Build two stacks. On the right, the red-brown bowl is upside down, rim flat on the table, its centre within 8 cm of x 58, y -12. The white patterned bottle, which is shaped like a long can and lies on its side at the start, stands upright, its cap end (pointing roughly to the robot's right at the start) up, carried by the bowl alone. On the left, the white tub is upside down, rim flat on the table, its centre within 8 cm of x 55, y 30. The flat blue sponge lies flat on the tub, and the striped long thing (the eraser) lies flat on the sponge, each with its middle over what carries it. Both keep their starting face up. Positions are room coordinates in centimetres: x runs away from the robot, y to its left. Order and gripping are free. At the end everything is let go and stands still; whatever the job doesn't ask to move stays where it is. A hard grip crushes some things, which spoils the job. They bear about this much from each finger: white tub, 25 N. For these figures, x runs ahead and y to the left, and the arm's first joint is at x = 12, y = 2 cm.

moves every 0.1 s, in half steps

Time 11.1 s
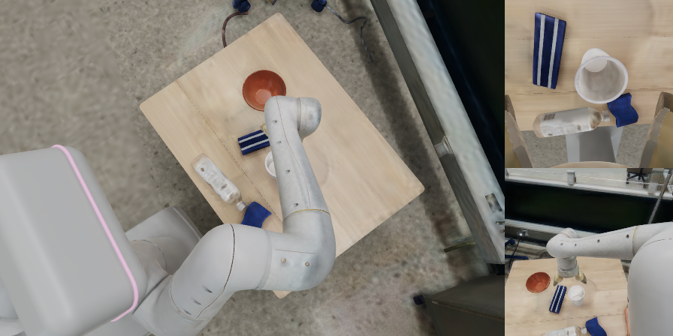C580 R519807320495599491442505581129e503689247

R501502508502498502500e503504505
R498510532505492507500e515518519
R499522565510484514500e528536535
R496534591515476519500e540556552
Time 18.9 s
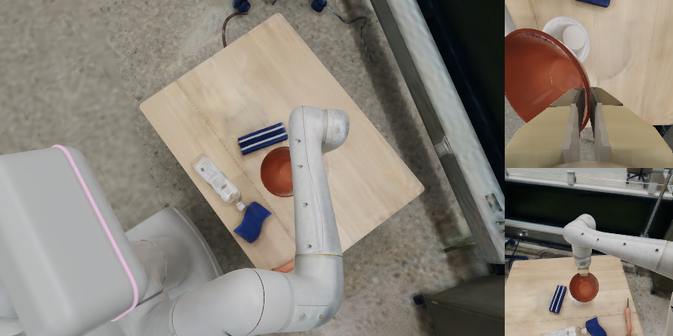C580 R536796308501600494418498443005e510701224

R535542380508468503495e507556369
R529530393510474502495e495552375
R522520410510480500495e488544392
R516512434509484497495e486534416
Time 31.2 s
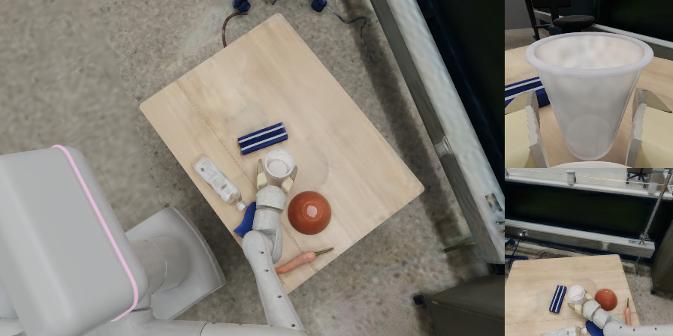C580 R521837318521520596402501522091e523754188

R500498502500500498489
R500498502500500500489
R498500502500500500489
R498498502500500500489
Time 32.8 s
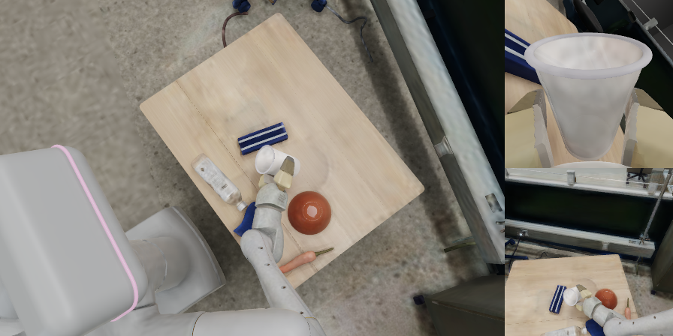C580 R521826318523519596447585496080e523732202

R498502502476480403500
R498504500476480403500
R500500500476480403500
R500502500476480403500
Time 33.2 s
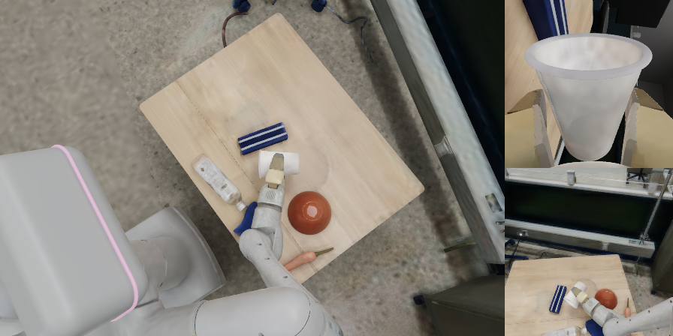C580 R521826318522518596520595477080e525727213

R498500502476480403500
R500502502476480403500
R500502502476480403500
R500502500476480403500
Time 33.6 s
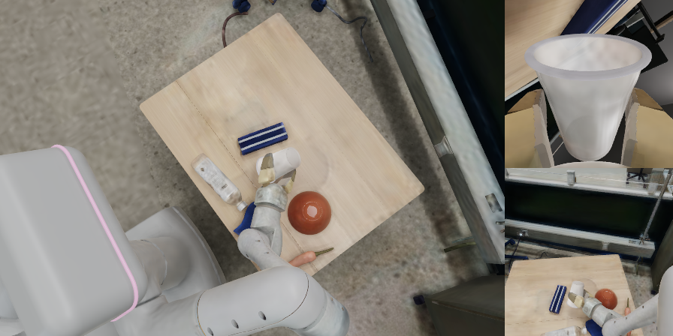C580 R521826318522518596582550472080e525723224

R498502500477480401500
R500502500477480401500
R481468513489472447500
R465432524499464492500
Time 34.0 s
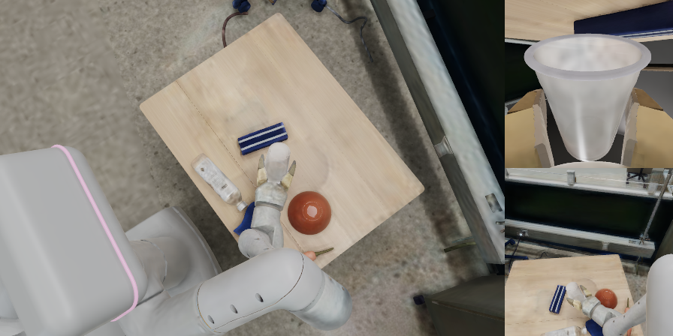C580 R517822319513519597599501487080e524718231

R483444517502478498500
R503480507
hold
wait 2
R481504525500492500500e504508521
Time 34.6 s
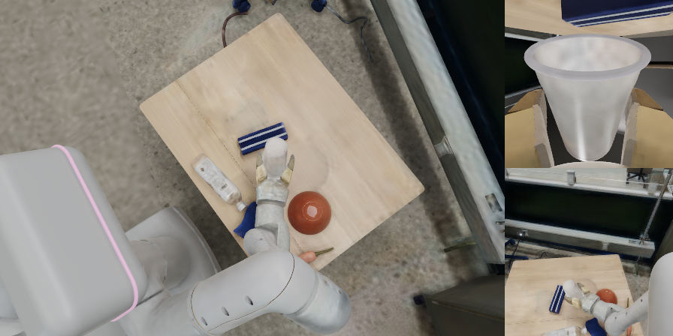C580 R515817322506518598600500494080e521713234

R422516586500470500500e513524575
R346534648500446502500e516546641
R285546676500430502500e508560688
R261552657500428500500e490566699
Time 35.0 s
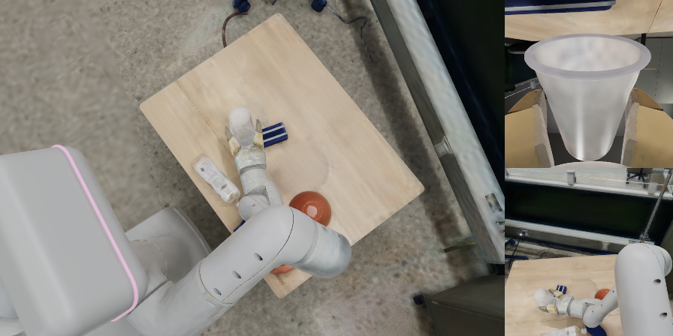C580 R484824349469518593595500532079e523720257

R283550616500438498500e476558674
R351536565498460500500e475540618
R435516523498484500500e487516551
R485504504
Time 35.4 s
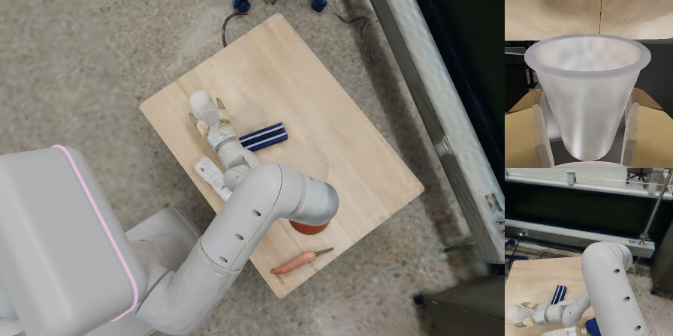C580 R459829361448519583585499553079e519727279

hold
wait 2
R500514500500500502508
R500526500
R500530500
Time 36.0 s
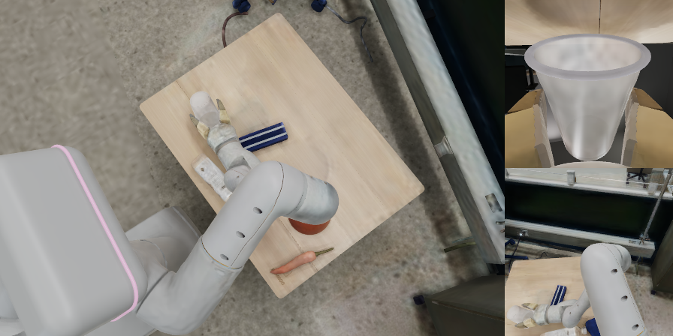C580 R459833361448519583585500553079e520729280

R506522491
R513516482
R515510482
R516512480
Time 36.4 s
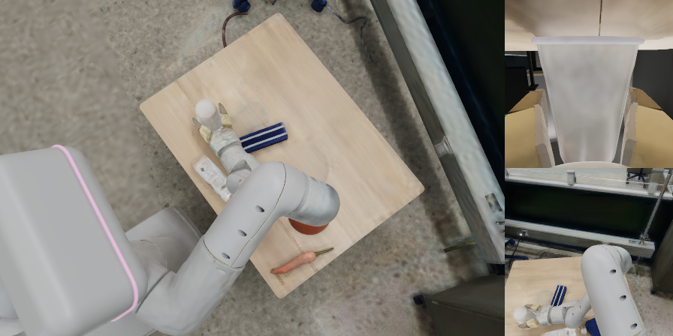C580 R460835359447519583584500553077e521732280

R514514478
R511512482
R506506491500500500516
R503502496500500500516
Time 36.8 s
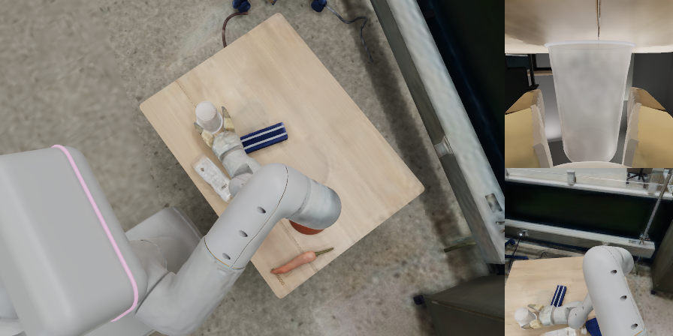C580 R462837356447519583584500554088e522733279

R503502496500500500510
hold
hold
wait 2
R520476469
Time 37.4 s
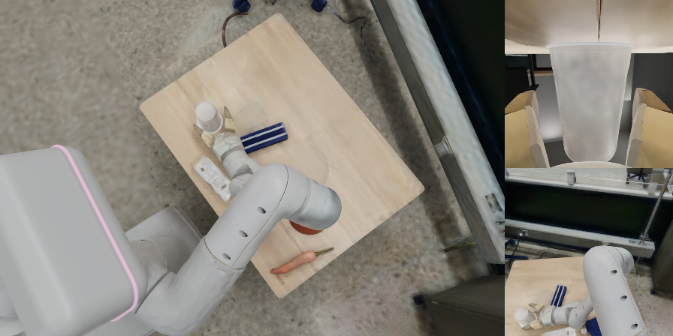C580 R462837355447519583584500554093e522732277

R537450439
R553436426
R551434428
R534460457
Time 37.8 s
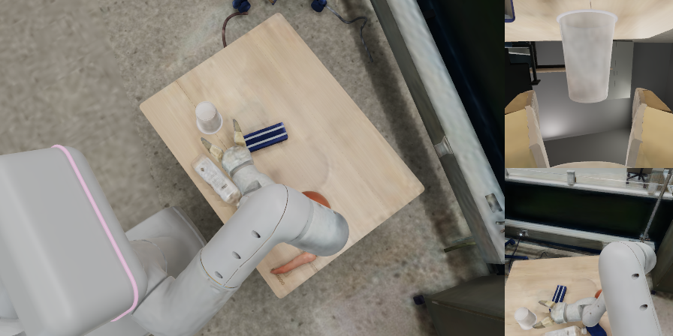C580 R471826341447519583584500554093e522721265

R514486488
hold
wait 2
R490498496498496500500e496494499
R473500479490488498500e489478494
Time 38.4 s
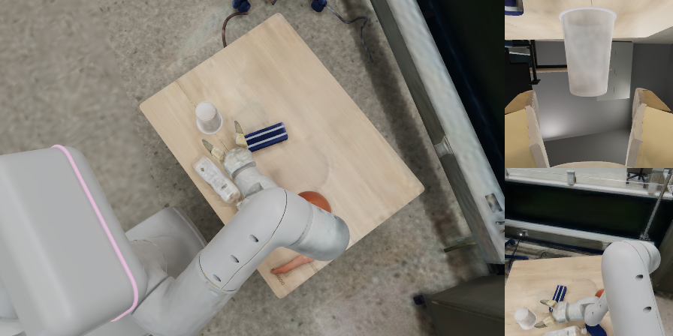C580 R471825339446521581583501555093e521717262

R455502458478478496500e480456484
R444504437469472491500e470438474
R449508420464472484500e461424467
R464516404460474475500e454418460
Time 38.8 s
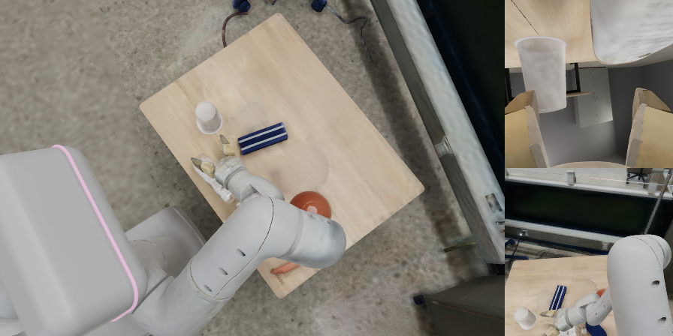C580 R461829324435544562572511568093e515705257

R489522399459478466500e447416452
R519522404462484459500e444420448
R545518416469492454500e444426446
R560510433477498455500e446436448
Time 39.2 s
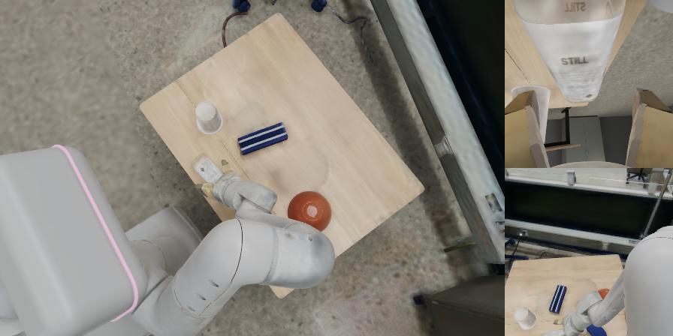C580 R466834305448576540570510571093e504691247

R563502450485502459500e453448453
R554496467491502468500e462462463
R534494481495502481500e476478477
R513496496499500492500e490490490
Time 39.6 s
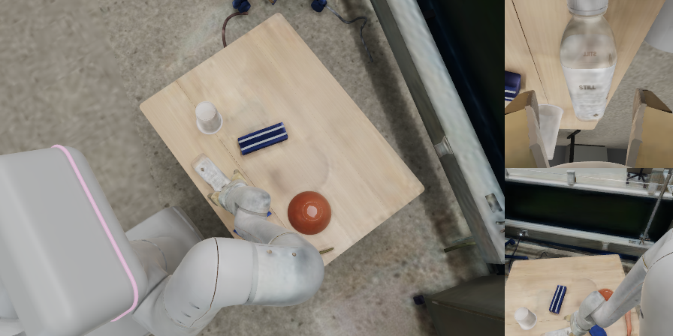C580 R476834298465586536572501569093e498684241

hold
hold
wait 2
R497512504500500498492
R493522507500500498492
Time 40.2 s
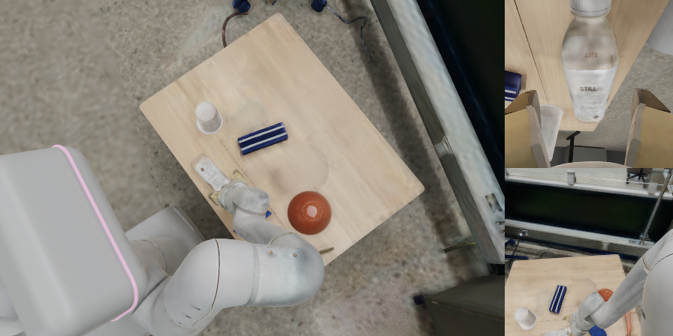C580 R475836299466587536572499570088e499685241

R488526510500500502493
R488526512
R488524510
R488522508
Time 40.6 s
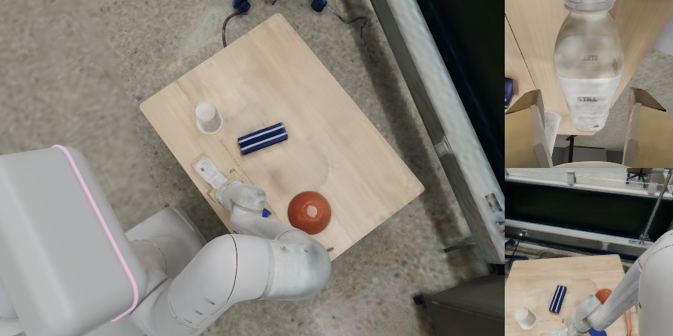C580 R473840301465587536572500570084e504690243

R490520508
R493516507
R497508506500500500492
R500502502500502500492
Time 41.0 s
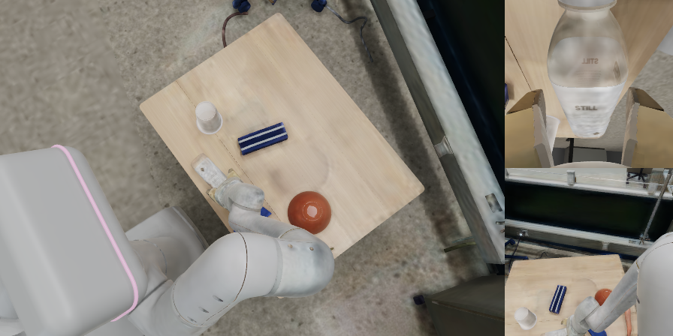C580 R472843301465587536572500570079e506693243

R500500502500500500484
R500500502500500500484
R500500502500500500484
R500500502500500500484
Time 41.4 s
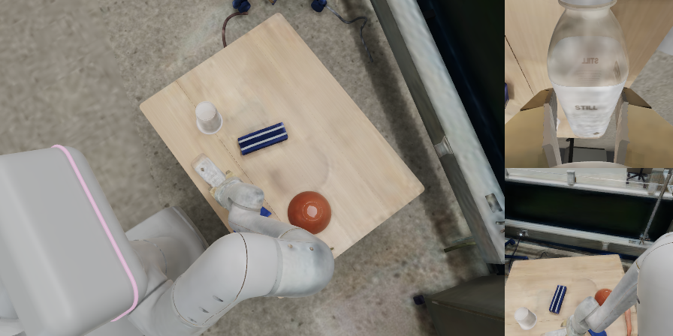C580 R472843301466587536572500570059e506693243

R500500502500500500484
R500500502500500500484
R500500502500500500492
R500500500500500500492
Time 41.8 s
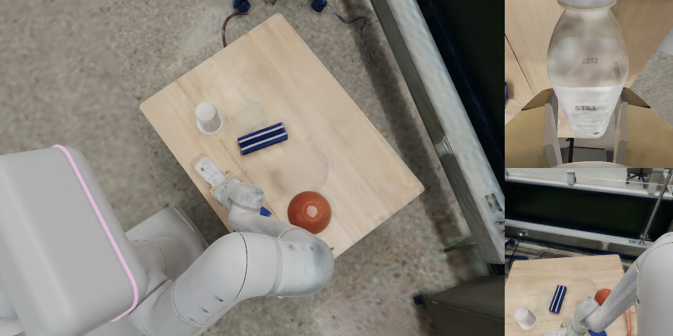C580 R472843302466587536572500570057e505692243

R500464500500500500492
R500428500
R504446503
R504482503
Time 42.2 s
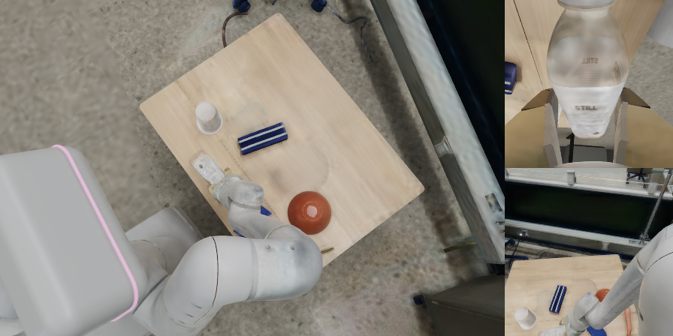C580 R472834302465587536572500570057e498684242

hold
R501500496
R501500496
hold
hold
